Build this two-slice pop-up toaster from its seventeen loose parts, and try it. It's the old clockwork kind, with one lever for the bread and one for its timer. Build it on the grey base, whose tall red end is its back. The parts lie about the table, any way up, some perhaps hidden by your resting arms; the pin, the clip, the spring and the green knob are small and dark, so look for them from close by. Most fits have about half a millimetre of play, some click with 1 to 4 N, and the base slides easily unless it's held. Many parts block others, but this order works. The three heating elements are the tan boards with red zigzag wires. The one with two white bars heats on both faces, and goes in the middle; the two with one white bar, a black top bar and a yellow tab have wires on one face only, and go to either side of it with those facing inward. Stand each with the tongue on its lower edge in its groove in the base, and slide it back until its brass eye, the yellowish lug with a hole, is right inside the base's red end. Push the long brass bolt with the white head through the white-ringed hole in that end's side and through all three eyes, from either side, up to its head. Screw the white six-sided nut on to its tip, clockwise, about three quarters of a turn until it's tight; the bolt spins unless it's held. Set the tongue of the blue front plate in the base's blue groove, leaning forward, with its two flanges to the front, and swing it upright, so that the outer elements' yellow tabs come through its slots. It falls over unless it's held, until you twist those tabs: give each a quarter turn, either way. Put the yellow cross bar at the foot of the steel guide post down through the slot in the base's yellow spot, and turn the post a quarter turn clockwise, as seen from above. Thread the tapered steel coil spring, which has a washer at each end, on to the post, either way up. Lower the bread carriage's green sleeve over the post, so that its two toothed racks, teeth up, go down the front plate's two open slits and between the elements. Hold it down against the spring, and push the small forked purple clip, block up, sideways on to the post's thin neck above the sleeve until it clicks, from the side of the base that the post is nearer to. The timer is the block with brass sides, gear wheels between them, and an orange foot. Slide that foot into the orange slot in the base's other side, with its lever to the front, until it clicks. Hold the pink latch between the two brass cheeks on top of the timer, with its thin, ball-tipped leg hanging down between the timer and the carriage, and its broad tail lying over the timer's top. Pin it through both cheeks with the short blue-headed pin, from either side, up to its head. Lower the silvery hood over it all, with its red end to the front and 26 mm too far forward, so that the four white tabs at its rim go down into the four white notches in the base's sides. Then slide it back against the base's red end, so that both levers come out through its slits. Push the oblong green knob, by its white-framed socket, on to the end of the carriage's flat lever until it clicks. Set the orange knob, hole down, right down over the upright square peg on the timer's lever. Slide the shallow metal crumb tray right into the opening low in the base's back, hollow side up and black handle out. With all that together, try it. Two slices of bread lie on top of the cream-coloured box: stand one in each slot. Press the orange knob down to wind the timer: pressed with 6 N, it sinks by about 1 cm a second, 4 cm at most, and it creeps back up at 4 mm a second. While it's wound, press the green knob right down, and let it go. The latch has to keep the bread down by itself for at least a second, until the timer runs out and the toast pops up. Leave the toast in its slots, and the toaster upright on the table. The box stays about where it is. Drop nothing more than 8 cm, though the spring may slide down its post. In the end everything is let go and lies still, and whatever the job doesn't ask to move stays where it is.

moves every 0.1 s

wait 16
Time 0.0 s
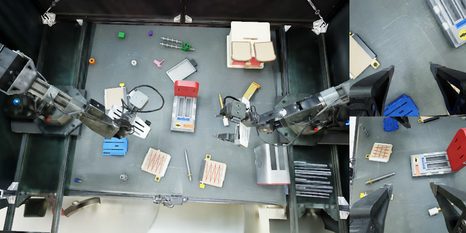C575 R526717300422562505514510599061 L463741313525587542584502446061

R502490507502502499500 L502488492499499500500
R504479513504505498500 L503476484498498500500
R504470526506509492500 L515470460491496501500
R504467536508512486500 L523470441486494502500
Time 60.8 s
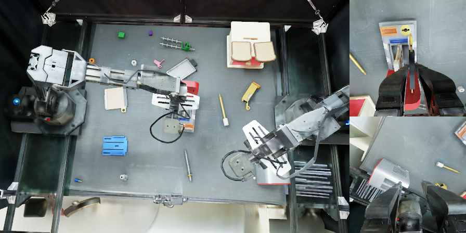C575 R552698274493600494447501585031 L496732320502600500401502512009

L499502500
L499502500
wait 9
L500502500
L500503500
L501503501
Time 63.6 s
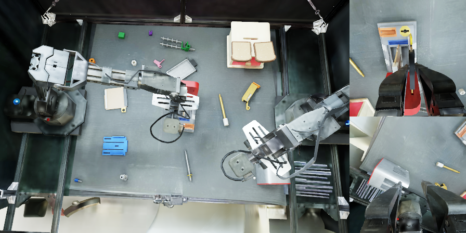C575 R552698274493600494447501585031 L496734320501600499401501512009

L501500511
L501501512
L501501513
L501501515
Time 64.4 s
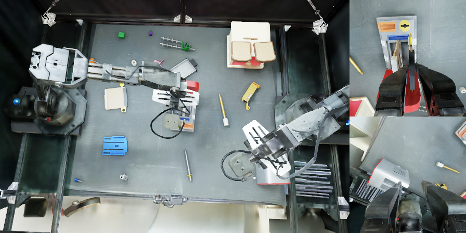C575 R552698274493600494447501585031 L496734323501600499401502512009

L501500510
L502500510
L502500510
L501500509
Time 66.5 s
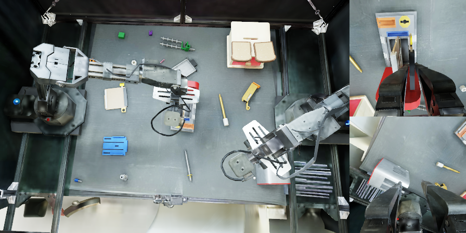C575 R552698274493600494447501585031 L496734325501600499401501511009

L501500504
hold
hold
hold
L499499501501500499514
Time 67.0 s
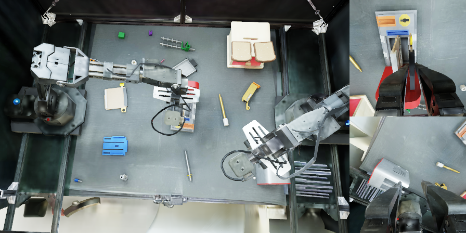C575 R552698274493600494447501585031 L496734326501600499401501511009

L497498502501500499511
L499488501501500499508
L501477495
L502471491
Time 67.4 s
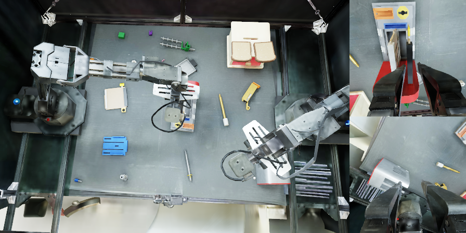C575 R552698274493600494447501585031 L496733329500600502401500510018

L502469489498501497500
L495465489498500497500
L489460489498499498500
L466472488498496498500
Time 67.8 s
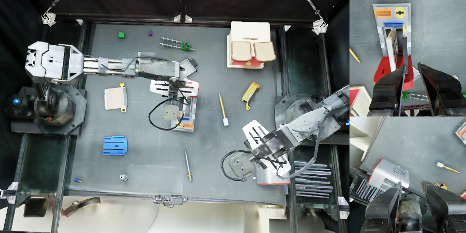C575 R552698274493600494447501585031 L493725329499600502400499509018

L445486487498493498500
L430507486498491499500
L426522485499491499500
L428533485499493500519
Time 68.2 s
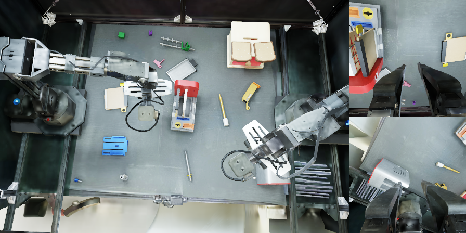C575 R552698274493600494447501585031 L470729329499600501400499497022

L430537486499494500519
L439539487498495500511
L446539488499496499500
L458537489499496500500
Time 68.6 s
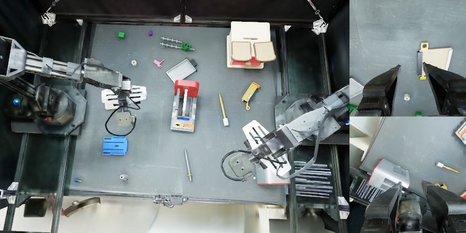C575 R552698274493600494447501585031 L451741328499600501400500491037

L467535490
L478528491
L486523492
L491515492
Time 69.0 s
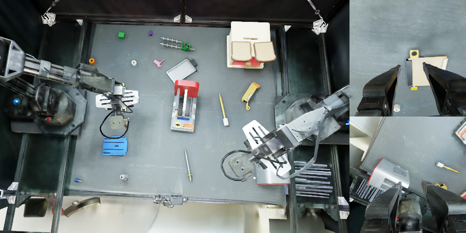C575 R552698274493600494447501585031 L444751327501600501401501489037

L493509492
L494505492
L494504492
L495504492
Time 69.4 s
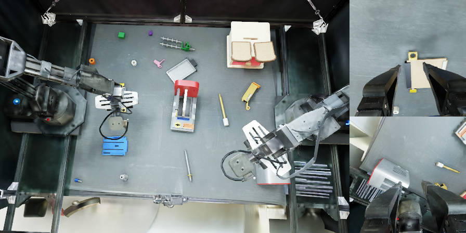C575 R552698274493600494447501585031 L443752326500600501401500489037

L497503494
L497502497
L498501498
L499501498
L499501498
L498501498
L498501498
L499500498
L499500498
L498501498
L498501498
L499500498
L498501498
L499503497
L500505497499499500500
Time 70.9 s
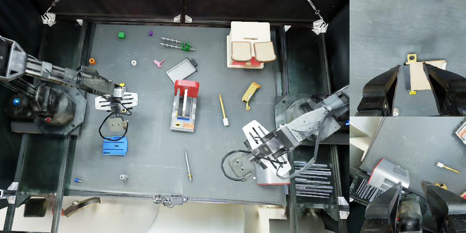C575 R552698274493600494447501585031 L443753326500600500401500489037

L500507497
L499507497
L498506497
L498507498
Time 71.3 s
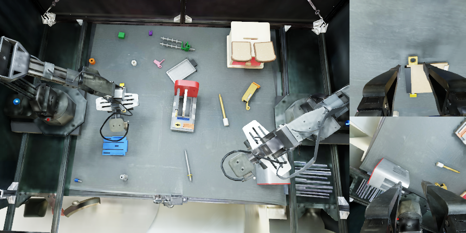C575 R552698274493600494447501585031 L443755325500600500401500489037

L498507498
L498507498
L498505498
L498503498
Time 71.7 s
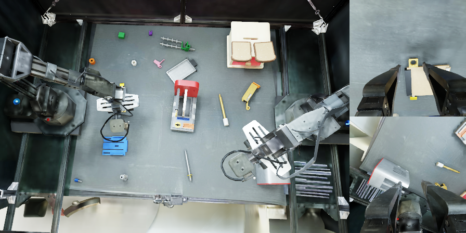C575 R552698274493600494447501585031 L443756325500600500401500489037

L498501498
L497501498
L498501498
L498501498
L498501498
L498501498
L498501498
L498501498
L498501498
L498501498
L499500498
hold
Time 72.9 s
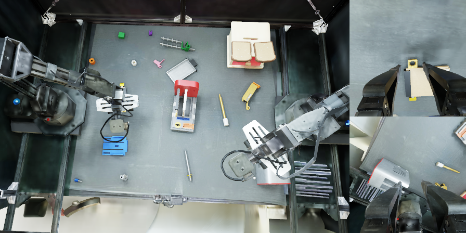C575 R552698274493600494447501585031 L443757325500600500401500488037

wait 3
L499502500
L499504500
L499506500
L499507501
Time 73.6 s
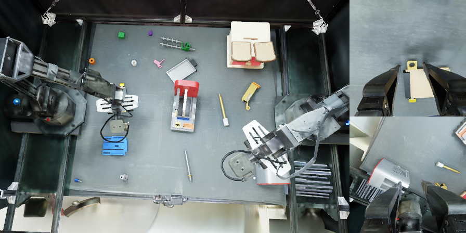C575 R552698274493600494447501585031 L442758325500600500401500488037

L500506501
L500505501
L499504500
L500502501
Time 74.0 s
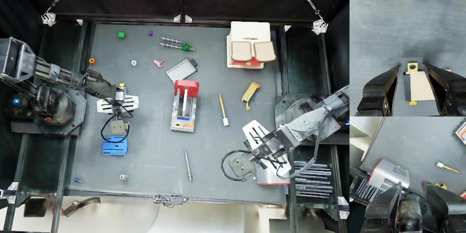C575 R552698274493600494447501585031 L443759325500600500401500488037

hold
hold
hold
L500501501500500500463
L499501500500500501463
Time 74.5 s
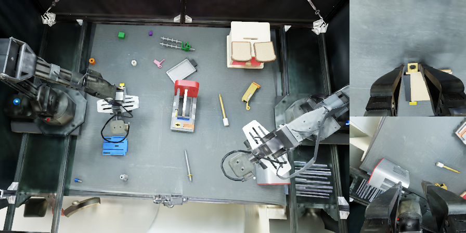C575 R552698274493600494447501585031 L443759325500600500401500488021

L499501500500500500477
L500501500500500500483
L499501500500500500483
L499501500500500500483
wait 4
R489500500496509501500 L505487501500500499490
R479501500492517503500 L510473500501501497490
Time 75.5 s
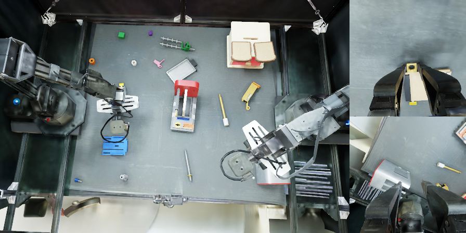C575 R551698273492599492451503587031 L442758325499600500401499488018

R461501504486530505500 L527452497504501490490
R449500509482539506500 L542439494507501484490
R441498516479545507500 L552433488508502477490
R438496521477546508500 L555431484507502474490
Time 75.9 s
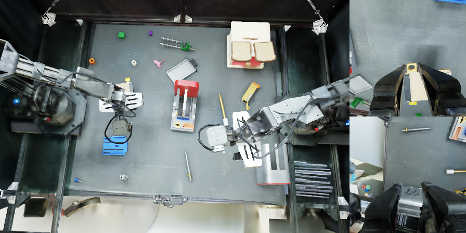C575 R534698276477595478495521598031 L455740322517598507402518489018

R437494528476546508508 L555430479505502472490
R437492534476546508508 L553430475504502471490
R438491544476546508505 L546435473501502473490
R439489550476545509500 L540439472500502475490
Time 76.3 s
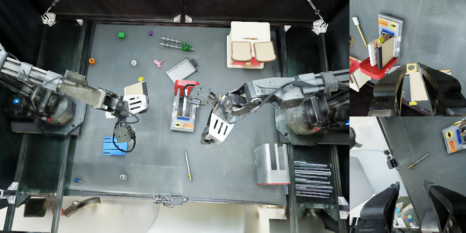C575 R513695288453584472543549576039 L470720314545589510411546491018

R442488557476544510500 L532448474498502479490
R446488561476542510500 L526454476498503481490
R454492559479537510500 L520463482498502485490
R460497557482532509500 L516468486498502488490
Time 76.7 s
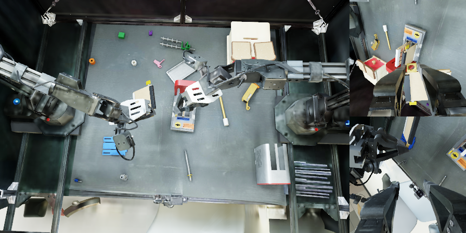C575 R495692308431570480563571532039 L476709306559580507420559492018

R467502548486526507500 L511476491498501492490
R472506541489521505500 L507481495498500494490
R478511529493514503500 L505485497499500495490
R482512520496509502500 L505486498499500495490
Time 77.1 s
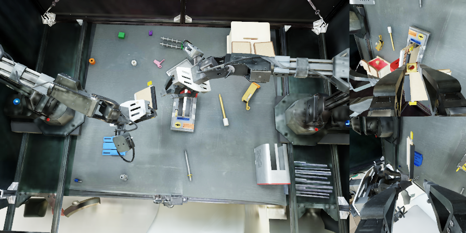C575 R486696319425565488564576507039 L477707305561579507422561491018

R489506513498505501500 L505486497499501496490
R494499509499503501500 L505487497499501496490
R496494508 L505487498499500496490
R497493507 L504487498499500496490
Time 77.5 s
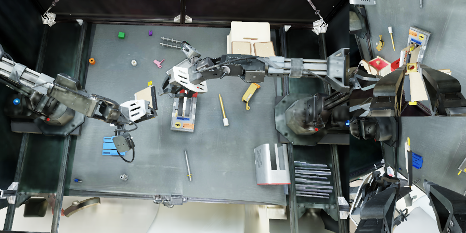C575 R485698320425565489565576505039 L478707305561579506422562491018

R498493507 L504487498499500496490
R498493507 L504487498499500496490
R498494507 L504488498499500497490
R498494507 L504487498498500496490
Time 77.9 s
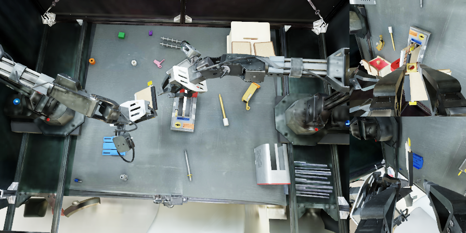C575 R485698321425565489565576504039 L478707305561579507422562491018

R499495505 L504487498499501496490
R499495504 L505487498499501496490
R499495504 L504488499499500497490
R499495504 L504488499499500497490
R499495504 L505488499499500496490
